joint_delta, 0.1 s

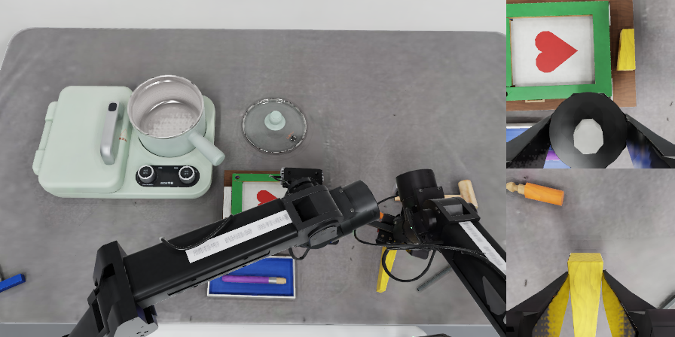R joints 6 74 46 -50 1 26, 235 -292 55, 15 -5 -99, -32 -95 0, 25. L joints -67 123 121 -77 -19 -63, 239 -85 146, 36 -1 -93, -3 -100 0, 52. Camera 8 12 849, 44 -2 -90, 1 -100 3

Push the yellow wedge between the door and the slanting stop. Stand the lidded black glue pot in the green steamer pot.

R519520549466502512475 L533468485506515552459
